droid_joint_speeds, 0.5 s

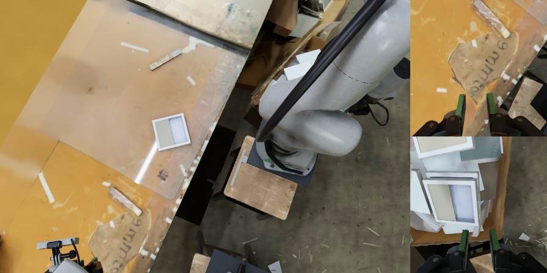R joints -97 21 -17 -157 63 173 -65, -211 -538 -38, 1 1 -100, -94 34 -1, 32. L joints 47 -37 -43 -154 -42 122 93, 391 270 232, 11 -16 -98, -84 -54 0, 32. Camera 165 8 1007, 9 -22 -97, -93 -37 0

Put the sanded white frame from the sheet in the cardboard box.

[0.01, 0.00, -0.01, 0.00, 0.01, 0.00, -0.01, 0.65, 0.00, 0.00, 0.00, 0.00, 0.00, 0.00, 0.00, 0.65]
